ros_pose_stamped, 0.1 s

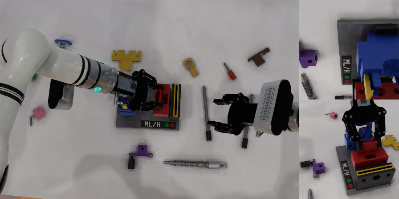R 349 -136 78, 18 66 -73, 97 -25 0, 45. L 378 3 94, -2 -71 -71, 100 -2 0, 33. Camera 158 9 917, 25 1 -97, 4 -100 0
right_pose: {position: {x: 0.3487, y: -0.1362, z: 0.0777}, orientation: {x: -0.737, y: -0.569, z: -0.291, w: 0.221}}
right_gripper: {position: 0.0454}
left_pose: {position: {x: 0.3775, y: 0.0032, z: 0.0942}, orientation: {x: 0.660, y: 0.646, z: -0.274, w: 0.268}}
left_gripper: {position: 0.0330}

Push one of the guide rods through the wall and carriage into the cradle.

right_pose: {position: {x: 0.3489, y: -0.1363, z: 0.0777}, orientation: {x: -0.737, y: -0.569, z: -0.291, w: 0.221}}
right_gripper: {position: 0.0448}
left_pose: {position: {x: 0.3784, y: 0.0024, z: 0.0820}, orientation: {x: 0.660, y: 0.645, z: -0.275, w: 0.270}}
left_gripper: {position: 0.0208}
